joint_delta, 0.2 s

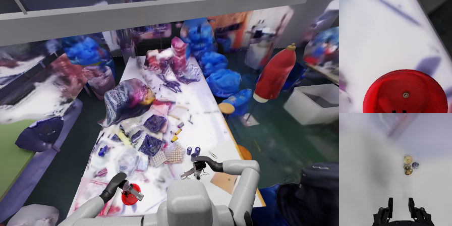R joints 80 45 -114 -108 18 48 46, 325 -165 56, 0 0 -100, 98 21 0, 29. L joints -97 85 133 -111 16 -2 -55, 264 385 58, 1 0 -100, -84 53 -1, 12. Camera -42 59 1247, 70 -4 -72, -8 -100 -3

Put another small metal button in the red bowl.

R500468496511491491506501 L527473515526484525538488
